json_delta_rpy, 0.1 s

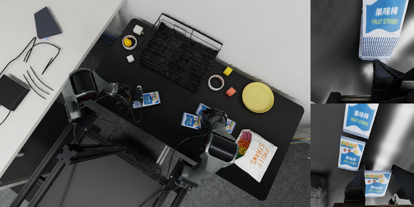R 271 -277 54, -4 0 -100, -97 -23 4, 72. L 191 139 18, 5 -6 -100, -79 -61 0, 0. Camera 54 -104 1081, 18 11 -98, 48 -88 0

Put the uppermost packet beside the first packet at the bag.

{"right": {"position": {"x": -1.0, "y": -14.5, "z": -0.3}, "rotation": {"roll": -0.1, "pitch": 0.2, "yaw": -1.2}, "grip": 0.66}}
